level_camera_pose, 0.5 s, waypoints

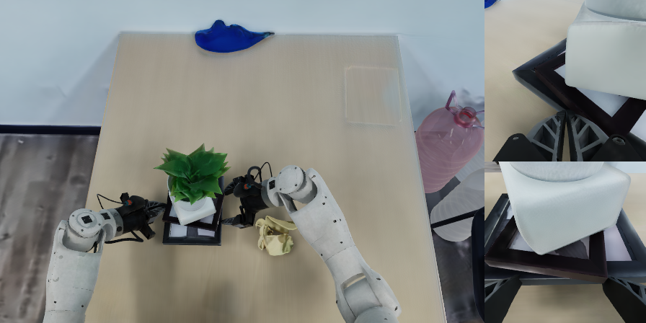R -56 1141 439, -77 63 1, 2 1 100, 80. L -235 1140 440, 65 58 48, 59 -1 -80, 0. Camera 1194, -1 89 46, 100 1 0
R486785360423563501502501600080 L441785360565558548559499420000

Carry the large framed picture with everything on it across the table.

R492771358421561503503500600080 L456772359572556542552497415000
